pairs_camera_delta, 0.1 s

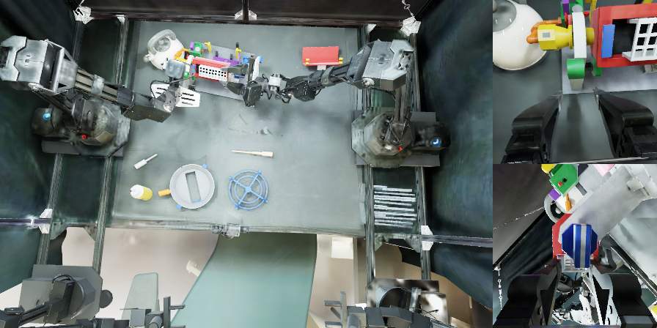R -71 -276 967, -96 -22 15, -9 81 58, 31. L -202 -259 1031, 15 -55 82, 98 21 -3, 39. Camera 1016, 0 -18 -98

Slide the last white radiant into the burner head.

R: position x=+0 y=+0 z=+0 grip=-31 | L: position x=+2 y=-8 z=+12 rotation rx=+0.0 ry=-0.1 rz=+0.2 grip=+1
